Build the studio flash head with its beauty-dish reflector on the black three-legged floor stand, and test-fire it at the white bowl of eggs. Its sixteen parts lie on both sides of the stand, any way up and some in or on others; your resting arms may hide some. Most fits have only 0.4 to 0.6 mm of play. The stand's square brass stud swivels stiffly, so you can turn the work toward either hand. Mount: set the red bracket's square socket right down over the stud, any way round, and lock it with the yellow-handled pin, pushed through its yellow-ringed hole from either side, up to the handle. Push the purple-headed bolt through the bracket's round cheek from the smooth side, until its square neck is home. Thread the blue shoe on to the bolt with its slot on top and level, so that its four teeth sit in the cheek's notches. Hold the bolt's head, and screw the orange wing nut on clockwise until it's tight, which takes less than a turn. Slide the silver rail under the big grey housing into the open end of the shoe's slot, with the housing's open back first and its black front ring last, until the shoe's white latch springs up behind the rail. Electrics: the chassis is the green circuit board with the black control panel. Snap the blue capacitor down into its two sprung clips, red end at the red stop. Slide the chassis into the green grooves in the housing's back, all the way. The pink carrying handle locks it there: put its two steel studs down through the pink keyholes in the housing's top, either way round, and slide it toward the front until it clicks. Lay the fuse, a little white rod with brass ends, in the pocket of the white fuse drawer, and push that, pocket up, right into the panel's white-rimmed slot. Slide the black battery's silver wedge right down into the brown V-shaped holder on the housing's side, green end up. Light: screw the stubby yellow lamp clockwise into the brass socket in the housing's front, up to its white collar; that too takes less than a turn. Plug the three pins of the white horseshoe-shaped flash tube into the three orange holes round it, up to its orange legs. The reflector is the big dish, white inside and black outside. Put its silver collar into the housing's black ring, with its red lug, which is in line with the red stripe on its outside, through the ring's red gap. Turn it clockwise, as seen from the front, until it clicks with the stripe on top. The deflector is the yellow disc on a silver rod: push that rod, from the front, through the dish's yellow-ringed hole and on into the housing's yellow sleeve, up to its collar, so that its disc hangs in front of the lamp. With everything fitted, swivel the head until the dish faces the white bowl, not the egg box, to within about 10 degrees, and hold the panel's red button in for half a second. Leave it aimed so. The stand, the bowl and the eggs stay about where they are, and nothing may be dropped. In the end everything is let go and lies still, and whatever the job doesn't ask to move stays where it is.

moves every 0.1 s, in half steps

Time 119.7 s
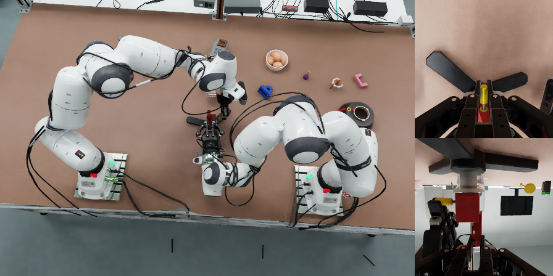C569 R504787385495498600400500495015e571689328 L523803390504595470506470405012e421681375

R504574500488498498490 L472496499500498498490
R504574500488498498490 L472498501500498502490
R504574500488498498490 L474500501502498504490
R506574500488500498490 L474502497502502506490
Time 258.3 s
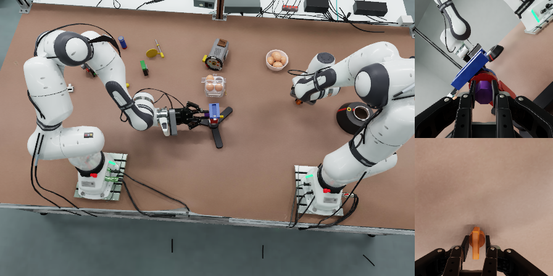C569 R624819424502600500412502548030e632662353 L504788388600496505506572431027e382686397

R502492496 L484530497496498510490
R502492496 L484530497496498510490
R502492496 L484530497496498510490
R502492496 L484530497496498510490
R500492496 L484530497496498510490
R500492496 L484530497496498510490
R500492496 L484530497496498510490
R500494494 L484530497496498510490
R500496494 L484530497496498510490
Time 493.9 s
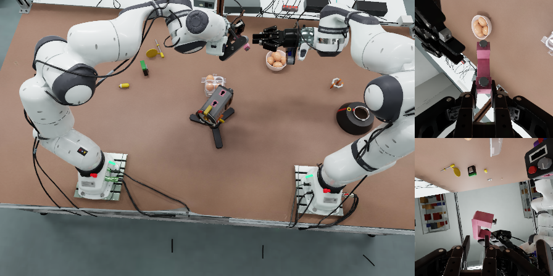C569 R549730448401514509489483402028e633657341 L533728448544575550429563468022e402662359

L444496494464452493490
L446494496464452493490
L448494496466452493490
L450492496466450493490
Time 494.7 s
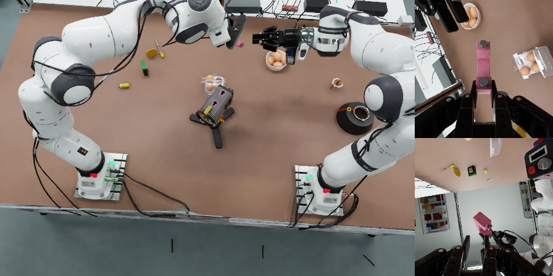C569 R549730448401514509489483402028e633657341 L523728448531587538458548423022e402661359

L458496498464452493490
L460498498464452493490
L464498497464452493490
L466498499462452492490
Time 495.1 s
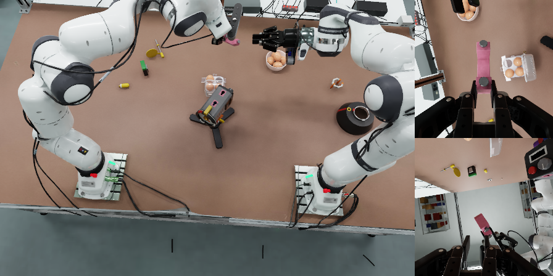C569 R549730448401515509489483402028e633657342 L519727447527592529478536409022e401661360

L468500501462452494490
L468502503462452494490
L470502503462452494490
L472500501462452494490
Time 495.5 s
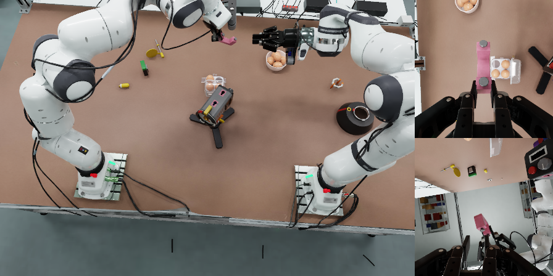C569 R549730448401515509489483402028e633657342 L515728448526595519500520402022e401662362

L470500501462452494490
L470498501460452494490
L476498499470464495490
L478498499472466495490
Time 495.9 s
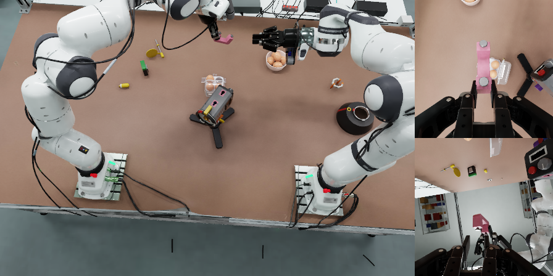C569 R549730448401515509489483402028e633657342 L512728448527596509519504402022e401664364

L480498497470466495490
L480496495474470497490
L476496497472466497490
L476496497470464495490
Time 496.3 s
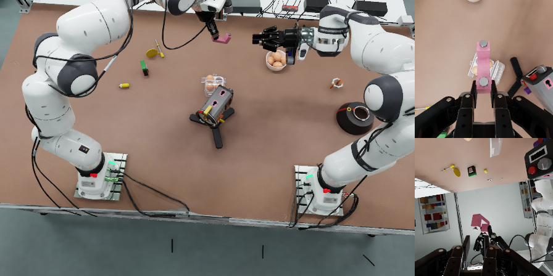C569 R549730448401515509489483402028e633657342 L510728448529596502533492406022e401664366

L478496495472468497490
L482496497480478499490
L488496496486486501490
L492496494490492500490
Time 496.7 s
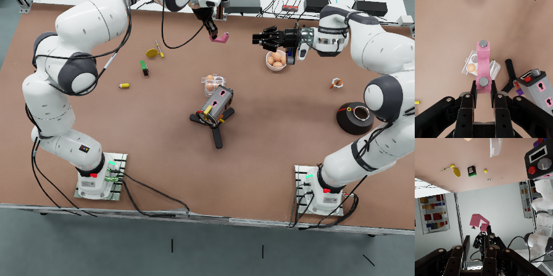C569 R549730448401515509489483402028e633657342 L508728449530595498541485410022e401664367

L492496492492494500490
L492496492492494500490
L492496494494494502490
L494496498
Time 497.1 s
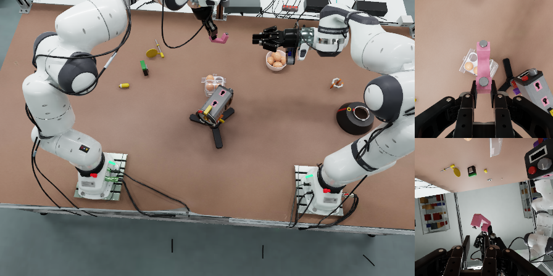C569 R549730448401515509489483402028e633657342 L508728448530595496543483411022e401665367

L496498500
hold
hold
hold
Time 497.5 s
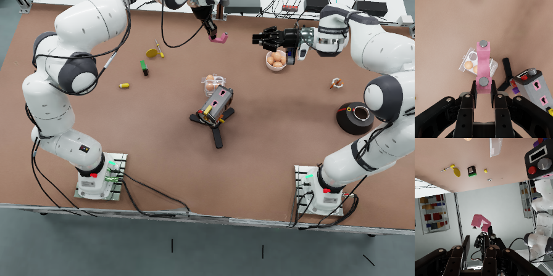C569 R549730448401515509489483402028e633657342 L507727448529595495544482412022e400665367

L494502500490488496490
L488500500480476495490
L480498501472468493490
L476498505468464493490
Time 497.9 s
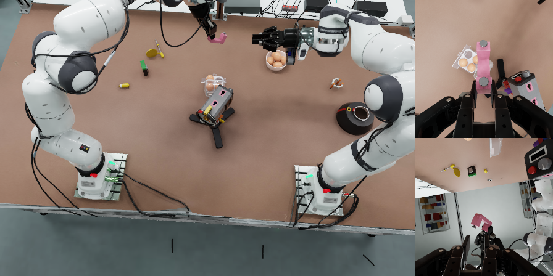C569 R549730448401515509489483402028e633657342 L506727448533594489553472420022e400665368

L478498505466462493490
L480498503466460493490
L482498501466460493490
L482498501464462493490
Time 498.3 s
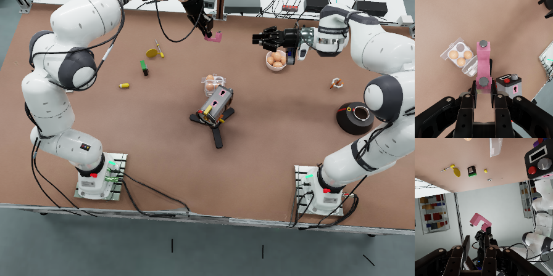C569 R549730448401515509489483402028e633657342 L502727448539590480566457438022e398665370

L480500499464462491490
L478500499464462491490
L476502499464462493490
L474504495464462493490
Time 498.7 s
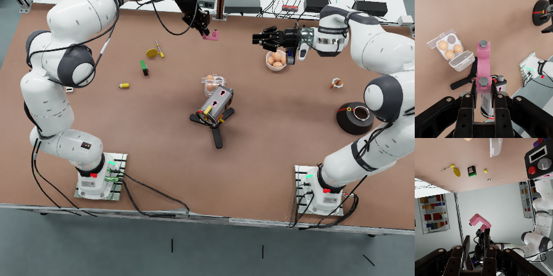C569 R549730448401515509489483402028e633657342 L500726449549583472573444462023e395666372

R530496499 L476506493464464493490
R560492496 L476506493466466493490
R568490493 L478506491474472497490
R569478485514500497518 L476506489472472495490
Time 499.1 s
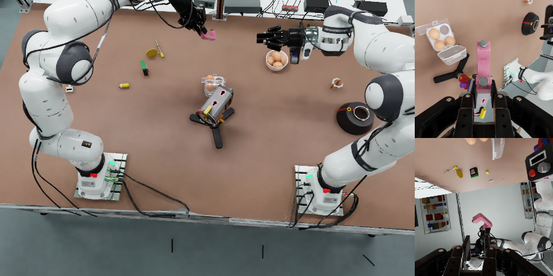C569 R555731450402515510487484402028e634657341 L498726450557575466575436484023e393666373

R559468476528500493518 L473502487468470495490
R509464468534500491518 L471502487468470493490
R464466461536500491505 L467502487470470495490
R430474461532500491500 L467502485474472495490
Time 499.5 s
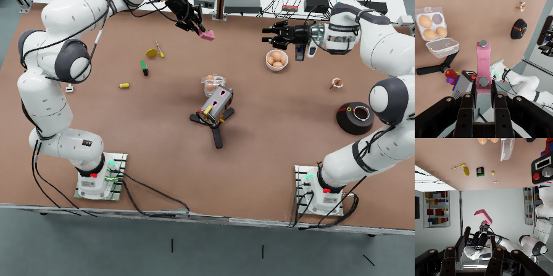C569 R556726449402517512487497401046e635656338 L496726451566566463572431506022e391665374

R408482464530500493500 L469502483474474497490
R401486472526502495500 L469500481474474497490
R403488478524504495500 L469500479474474497490
R407488486524504495500 L467500479474476495490
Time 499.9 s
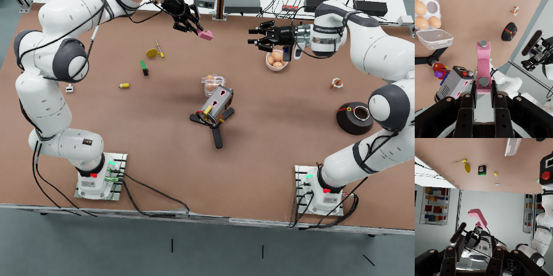C569 R541725446403520514487508401046e633655335 L495725452573557462567430524022e389665373

R408484492522504497500 L467502479474476495490
R408482498522502497500 L465502481474476495490
R406486502522502497500 L465502481474474495490
R402492508522502497500 L465502479472474495490
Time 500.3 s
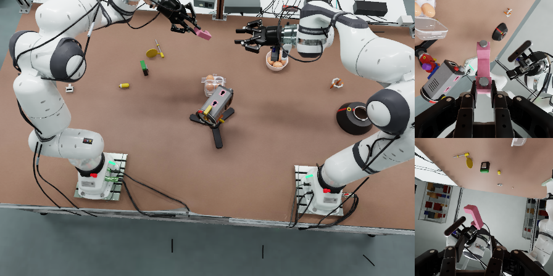C569 R528723444404521516487516402046e630655335 L492725452580548463560431541023e387664372

R408498512520502497500 L467502479474476495490
R405504516520502497500 L465502477470474493490
R403508520520502497500 L465502479466472491490
R427506519516502497500 L467504477474478495490
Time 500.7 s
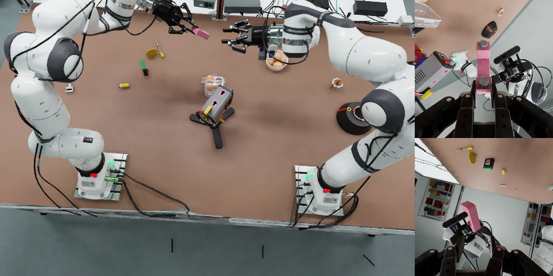C569 R514722444404522518488524404046e626656338 L490724453587537466550435557022e385663371

R431508519516502497500 L465506477472478493490
R435508521516502497500 L465504479470474491490
R435508521518502499500 L465502479465472487490
R435508519518502497500 L463506477466474489490
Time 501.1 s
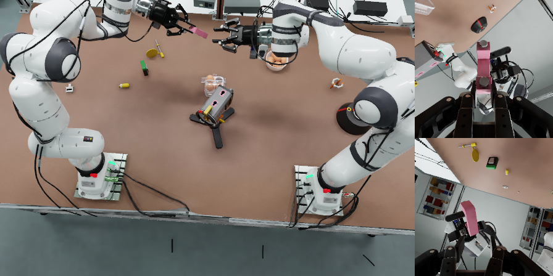C569 R506723446405523519488530405046e623658341 L488724453592524471538442572022e384662370

R451508516514502499500 L467506475474480493490
R457508518512502500500 L469506475478482495490
R463506518510502500500 L473504477478482495490
R469506517510502500500 L475504477482484495490
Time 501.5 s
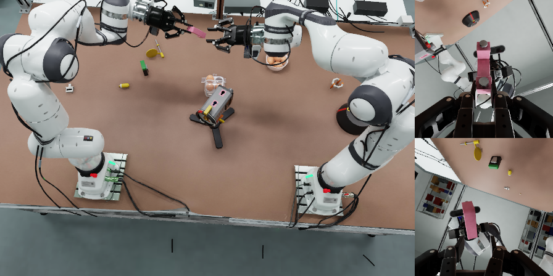C569 R500724447405524520489533406046e620660344 L486724454596515476529449581022e383661369

R471506515508502502500 L475504477482486497490
R471506513506502502500 L473504477484488497490
R473508513506502502500 L473504477484488497490
R476506511506502502500 L477506477488490498490
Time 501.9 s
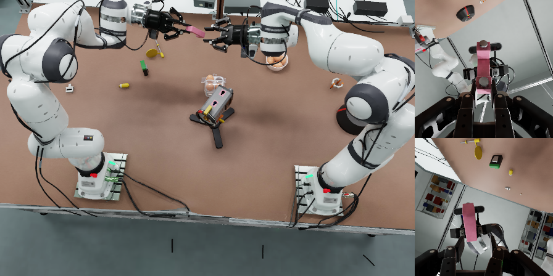C569 R497725448405523520489534407046e618661346 L484724454597509479523454586022e382661368

R482504509506502502500 L477506477486488497490
R486502509506502502500 L477504477484488497490
R490502508506502502500 L475504477482486495490
R492502506506502500500 L473506477480486495490
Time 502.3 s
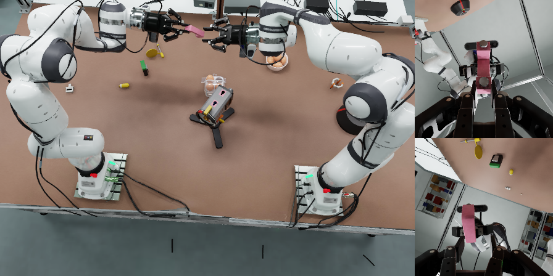C569 R496725448405523520489534407046e618661347 L483723454599503483516459590022e382661368

R492502506506502500500 L475506475486488497490
R492502504 L479508475490492500490
R494502504 L481506475494494504490
R496502502 L483504475496496506490
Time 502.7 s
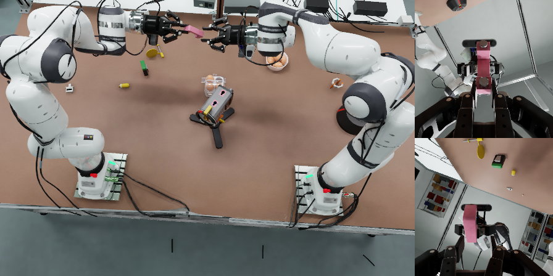C569 R495725448405523521488536408046e617662347 L482724454599499486513463592022e381661367

R500500502 L485504477496496506490
L485504477498496506490
L487506479498496506490
L489506482
